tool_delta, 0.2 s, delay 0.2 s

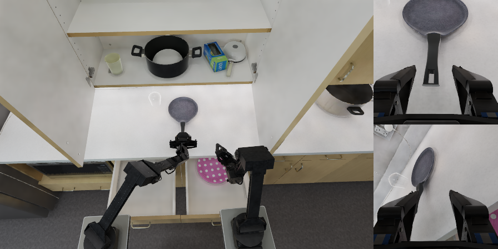R 172 1028 512, -17 31 94, 61 78 -15, 44. L -28 1085 617, -2 44 90, 100 0 2, 53. Camera 1179, -1 84 54, 100 1 0

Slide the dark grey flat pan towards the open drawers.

R500500500500500500501 L483495518502498501499
